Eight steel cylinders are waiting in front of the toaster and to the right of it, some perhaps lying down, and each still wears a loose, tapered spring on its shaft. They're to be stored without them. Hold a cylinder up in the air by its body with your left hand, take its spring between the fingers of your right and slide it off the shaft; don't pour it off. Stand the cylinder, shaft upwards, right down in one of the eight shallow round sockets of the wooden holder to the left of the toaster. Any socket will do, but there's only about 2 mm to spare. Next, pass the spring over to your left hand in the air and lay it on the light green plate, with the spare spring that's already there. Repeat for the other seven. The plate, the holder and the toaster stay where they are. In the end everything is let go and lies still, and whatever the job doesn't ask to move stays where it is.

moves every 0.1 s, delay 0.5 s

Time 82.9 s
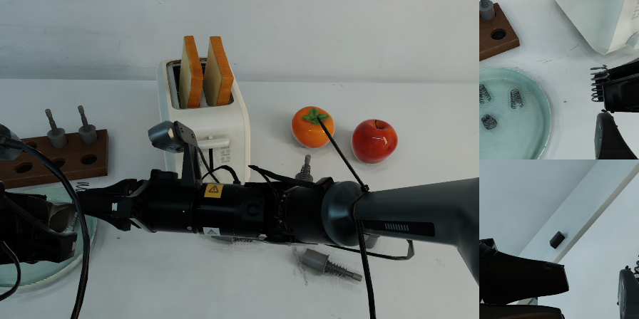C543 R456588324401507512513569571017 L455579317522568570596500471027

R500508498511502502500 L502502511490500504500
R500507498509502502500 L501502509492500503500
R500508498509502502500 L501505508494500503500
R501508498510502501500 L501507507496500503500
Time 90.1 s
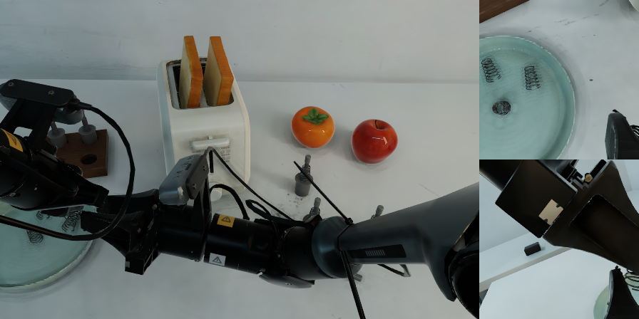C543 R459592324402493518514535593029 L450592330510586549597503475014

R517503498 L467517520512488499500
R517503498 L467520520511489499500
R516503498 L467521519510490500500
R516502498501500497500 L468521518510490500500
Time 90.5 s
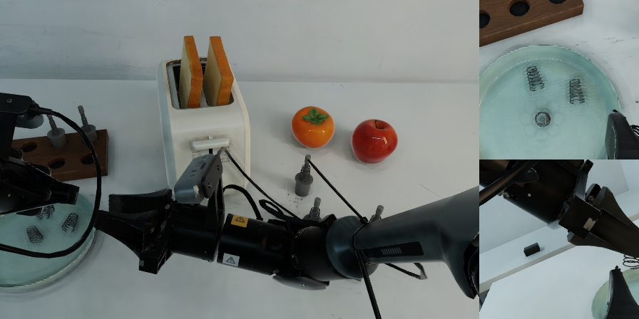C543 R463591324402493519515535592029 L439595335503579561599504489014

R516501498501501497500 L468521518510490500500
R516501497500501497500 L468523517509490500500
R516502498500500497500 L470523515508491499500
R512504498 L480517509505494499500
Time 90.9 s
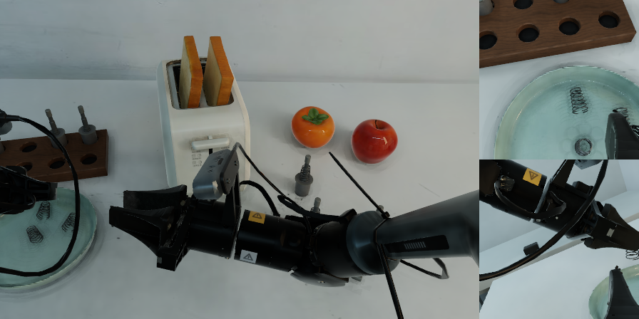C543 R467589324402494519516534593029 L428600341495570571600504503014

R512504499500500497500 L487517505504496499500
R513503498500500497500 L492519503503498500500
R513503498500501497500 L496523502
R512504498 L498522500
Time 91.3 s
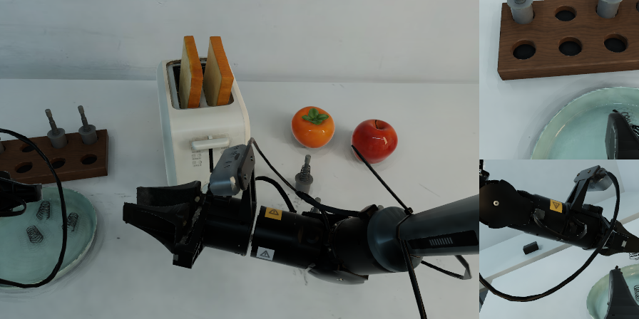C543 R472587323402495520517533593029 L418607347487563576599503514014

R510505498499500497500 L500519500
R509506499499500497500 L501516500
R507507499 L501513499
R508507499499500497500 L501512499
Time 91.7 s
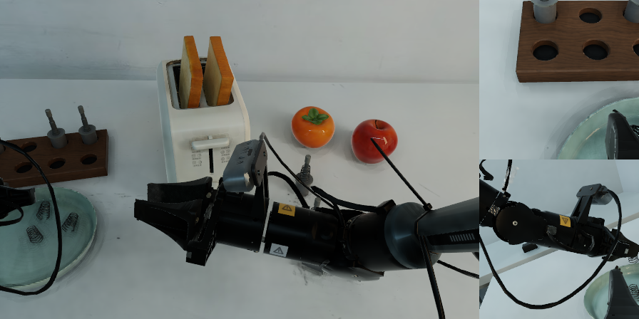C543 R475585323402495520517532593029 L414612349485560578598502518014

R509506499499501497500 L500513498
R510506498499501497500 L500514498
R509506499499501497500 L500513498
R507508499498500497500 L500510498
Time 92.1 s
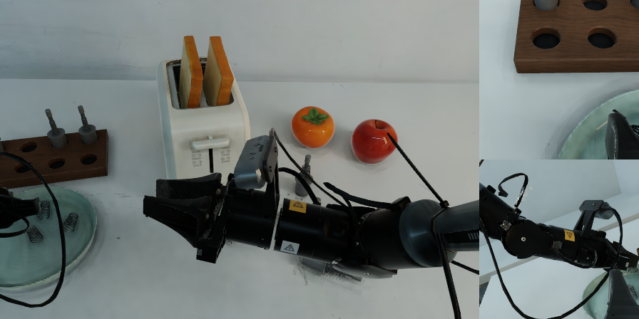C543 R477584323402496520518531594029 L414616349484560578598502518014

R505509500498500497500 L500507498
R503510499498500497500 L500506498
R503510499498500497500 L500506498
R503510500498500497500 L500505498
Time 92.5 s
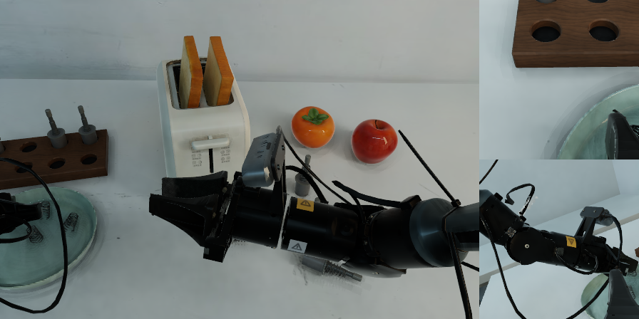C543 R479583323402496520518530594029 L414618349484560578598502518014

R503510499498500497500 L500503499
R502509500
R502507501
R501504501
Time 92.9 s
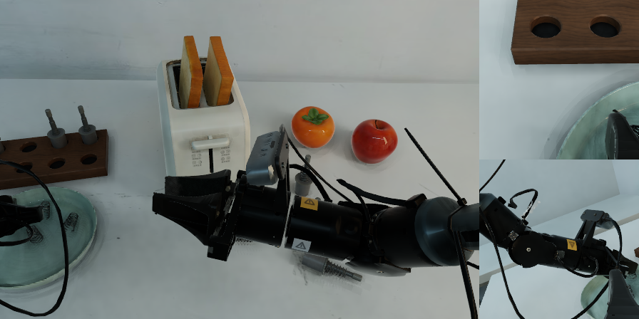C543 R479582323402496520518530594029 L414619349484560578598502518014

R501503501
R500502500
hold
hold
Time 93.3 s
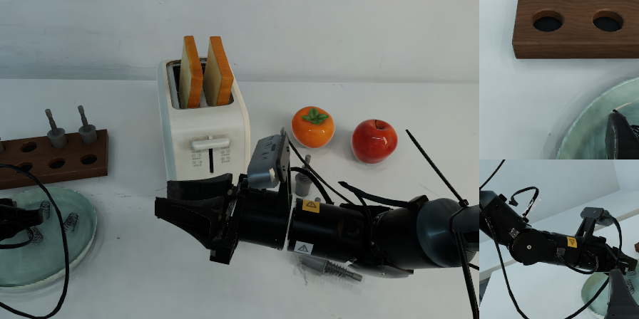C543 R480584322402498520518531593029 L414620349484560578598502519014

R504499500501501500500 L499500500499501500514
R509497500 L498500500500500500510
R512494500501501499500 L498490500
R513491500502501499500 L499479500
R513490499 L501473500
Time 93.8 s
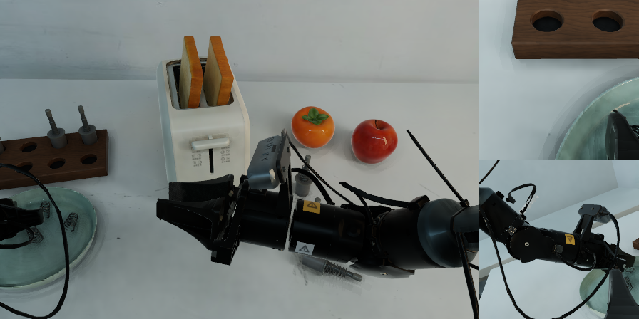C543 R480585323402499520519531593029 L414620349484560578598502519014

R513492499502501499500 L502469502500501501500
R513492499502502499500 L509474502498505503500
R514492499502502498500 L517479500496509505500
R514493499 L527484499494514507500
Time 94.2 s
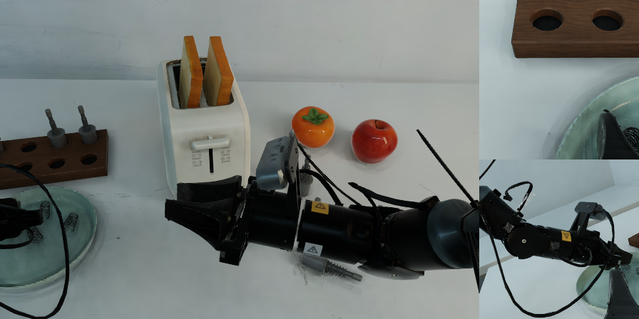C543 R484584323402500521520530593029 L414619348484561578598502519025

R514493499502501498500 L534486497492517509500
R513494499502501498500 L536487496491519511508
R513493499502502498500 L536488495491520512508
R514494499 L534490494491520512508
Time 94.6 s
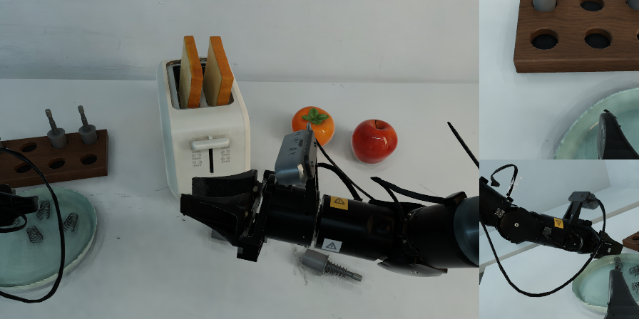C543 R488582323403501523523529593029 L416612348486563577599504515025

R514494499502502499500 L533490493492519511500
R514494499502502499500 L533491493492519512506
R514494499502502498500 L532491493493520512500
R514494499502502498500 L530491493493519513500
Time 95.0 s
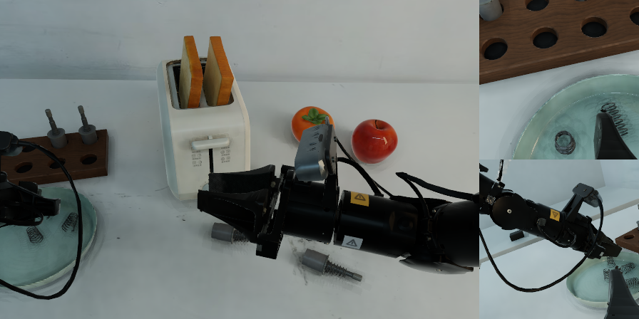C543 R493580323403503525525526593029 L428610347495570572599515493032

R514495499502502498500 L529491493493520513500
R514495499502502498500 L529491493493519512500
R514495499502502498500 L528492493493520513500
R514495499502502497500 L528493493494519512500
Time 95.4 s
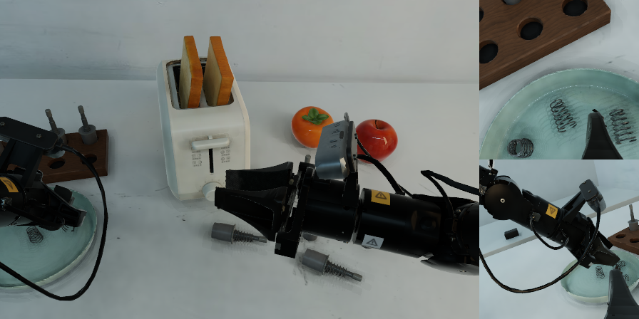C543 R497579323404504527527525593029 L439609344501577564592524470039

R514495499502502497500 L527495493493519513500
R514495498502502497500 L527497494493520513500
R514495498503502497500 L526499494493520514500
R513495498503502497500 L526499495493520514500
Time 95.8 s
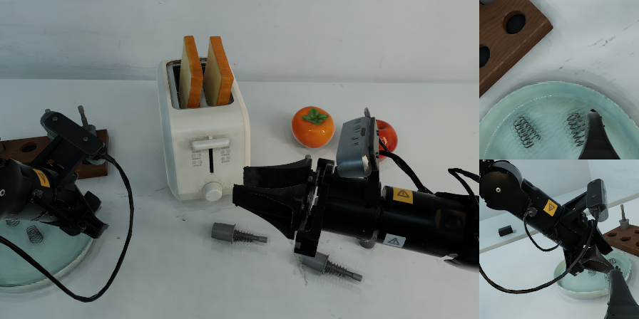C543 R502578323405506529530522593029 L449608342505582557579531448039

R513496498503502497500 L526499495493520514500
R514496498503503497500 L527498497493520514500
R514496498503503497500 L527497497494520515500
R514495498503503496500 L528497498494520515500
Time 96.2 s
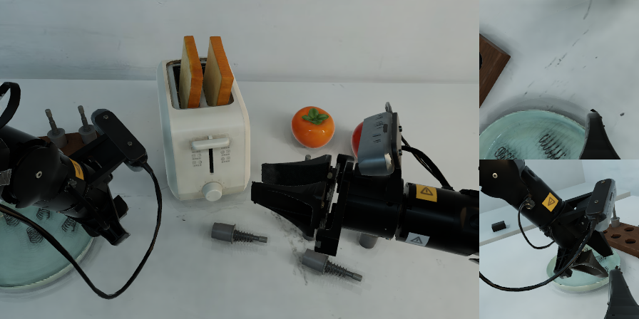C543 R507576322406509532533519593029 L460607340507587549562535430039

R514495498503503496500 L528497499494519515500
R514496498503503496500 L529496500494519515500
R514496498503503496500 L530496500494519515500
R513497499503503496500 L532496500494519516500
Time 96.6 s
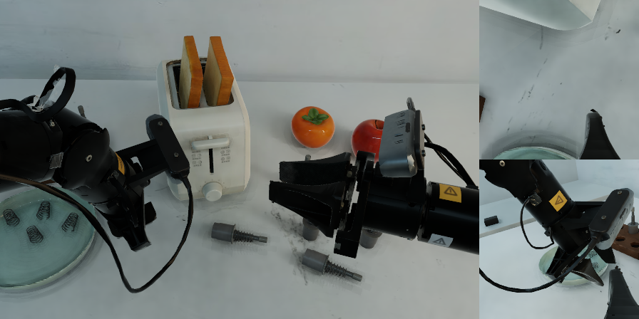C543 R512575322407511535536515592029 L470607339505591541539536415039

R511497499503502496500 L530496500495517515500
R507498499502501497500 L520496499496512512500
R505498500501501498500 L515498499497510510500
R505498500501501498500 L512499500498508509500
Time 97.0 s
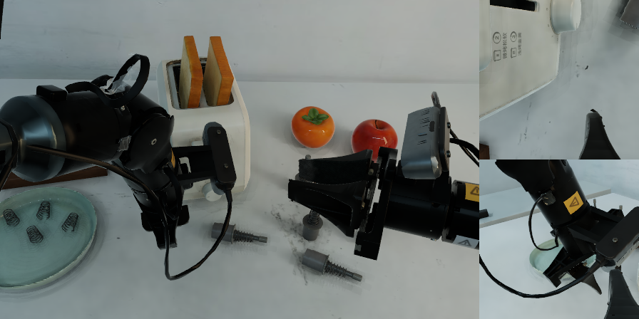C543 R516574321409514538540509591029 L482606339500594534514534407039

R505498500 L512499500498508508500
R504498500501502499500 L510499500498507507500
R503498500 L507498500499505507500
R503498500502501499500 L504500501499504506500
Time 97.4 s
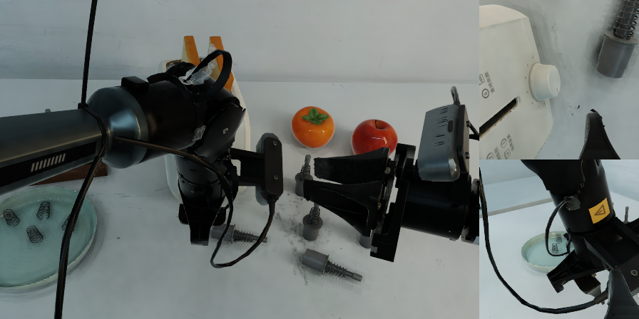C543 R519573321410516540541506591029 L492607339494595530492529405039

R504497501502501499500 L502501502499503505500
R505497500502502498500 L500503502499502504500
R505498500 L500503502500502504500
R504498500 L500502502500502504500
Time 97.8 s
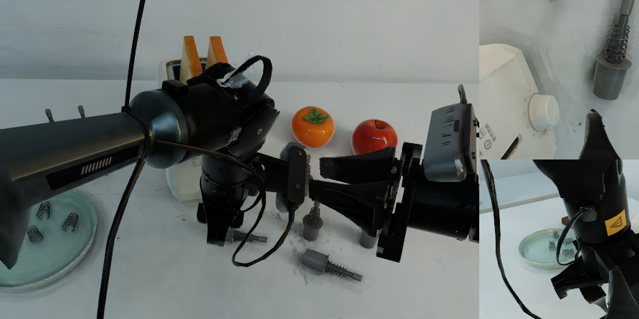C543 R520573321410517541542504591029 L497607339491595528484527405039

R502499500 L499499502500502503500
L497497501
L496495501
L496495501
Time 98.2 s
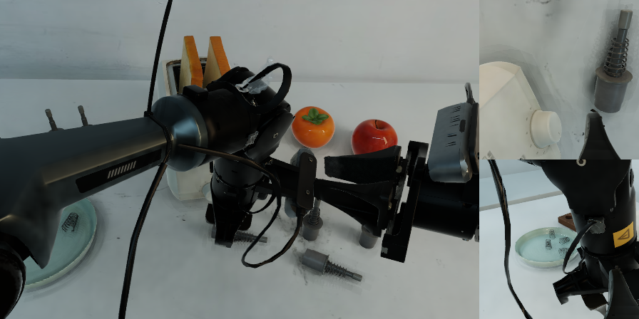C543 R522573321411518542544502590029 L499610339489596528481525405039

L496495501
L497496501
L497497501
L498498501
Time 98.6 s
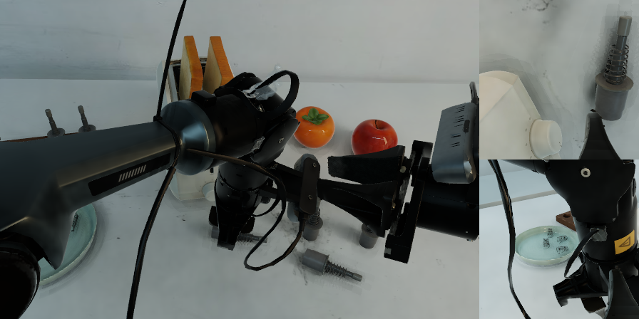C543 R522573321412518543544502590029 L499610340489596527479525405039

hold
hold
hold
L498510503
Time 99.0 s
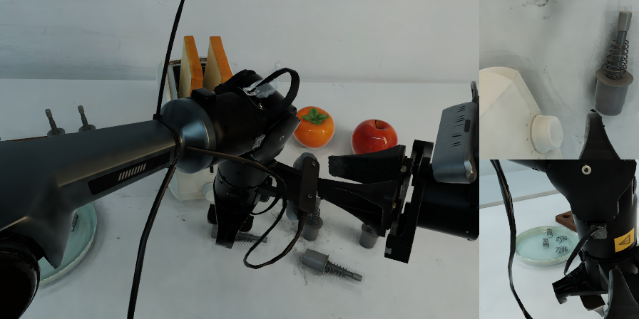C543 R522572321412518543544501590029 L499610340487595527478524405039

L496521506
L495531508
L495539509
L496535508
L497528506
L499518504
L499512502
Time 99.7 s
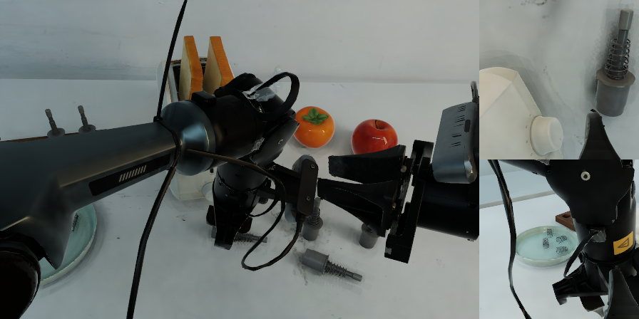C543 R522572321412518543544501590029 L498615341487595528477524406039

L499508501500498500461
L499507500500498500461
L498506500500499500476
L498506500500499500477
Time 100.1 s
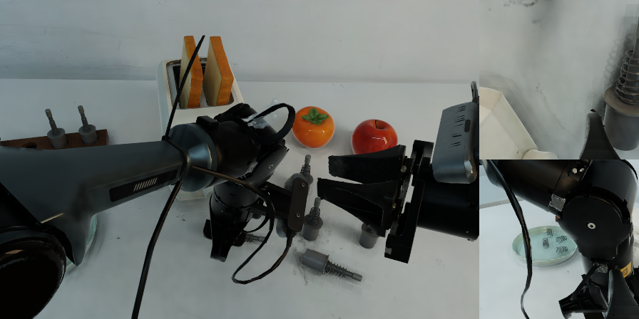C543 R522572321412518543544501590029 L497622343487595528476524406039

L499506500500499500477
L499506500500499500477
L498499499499500500490
L497492497499502500490
